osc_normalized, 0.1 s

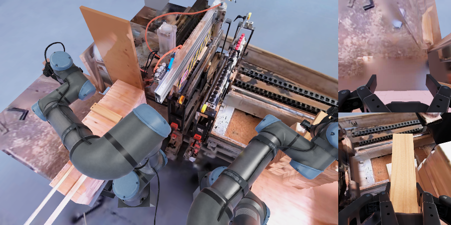R 161 -591 424, 38 -41 -83, -72 -69 1, 43. L 459 513 383, 22 36 -91, 86 -51 0, 87. Camera -132 11 1172, 49 0 -87, -4 -100 -2

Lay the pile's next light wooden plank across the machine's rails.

[0.163, -0.019, 0.041, 0.008, 0.026, 0.136, 0.94, 0.000, 0.000, 0.000, 0.000, 0.000, 0.000, -1.00]
